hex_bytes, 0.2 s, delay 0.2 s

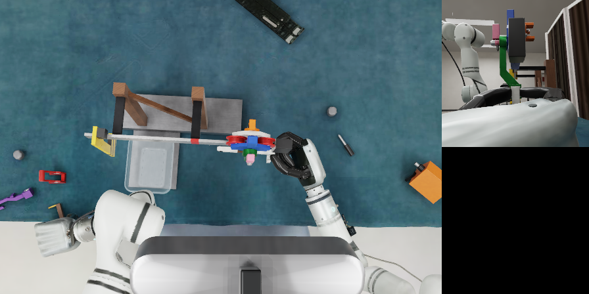R 110 926 165, -86 -50 6, 7 1 100, 9, tips 3 107 102, -9 116 134, -14 82 80, -29 82 69, -48 84 66. L -398 1114 27, -16 86 48, -94 1 -33, 25, tips -5 97 111, 14 118 137, 14 82 75, 29 81 63, 47 85 58. Camera 1135, 0 98 19, 100 0 0

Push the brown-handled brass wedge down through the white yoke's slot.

800800800800800800FFF8008008008008008008008008008008008008008008008147FE8237E180B7F9F1E7F282A7B47FD79F7D9800800800800800800800800800
